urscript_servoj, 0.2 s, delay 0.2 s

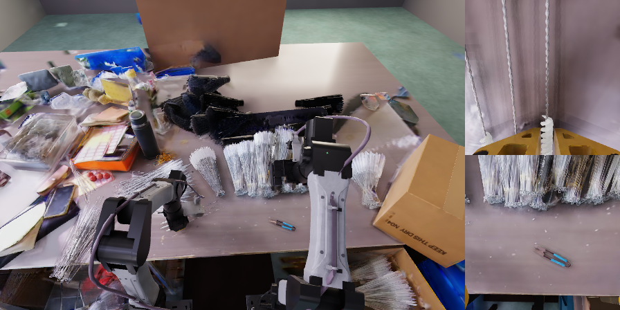R joints -12 77 98 -84 -6 -10, 274 -231 302, 48 2 -88, 0 -100 -2, 94. L joints -9 101 59 -49 0 58, 284 145 12, -2 1 -100, -93 -38 1, 7. Camera -119 -34 854, 66 -4 -75, -6 -100 0
servoj([-0.2119, 1.3369, 1.7039, -1.4601, -0.1107, -0.1751]) # right
rq_move(0) # right
servoj([-0.1622, 1.7677, 1.0276, -0.8564, 0.0054, 1.0191]) # left
rq_move(236) # left

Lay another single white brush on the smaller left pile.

servoj([-0.0439, 1.6376, 1.1061, -0.9766, 0.0924, 1.1485]) # left
rq_move(255) # left
